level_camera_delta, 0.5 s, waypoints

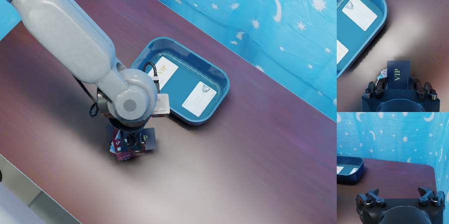R 178 864 20, 33 59 74, 91 0 -41, 89. L -73 1023 271, 1 100 0, 11 0 -99, 53. Camera 1092, 0 95 31, 100 0 0

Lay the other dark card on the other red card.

L485524487499513501497
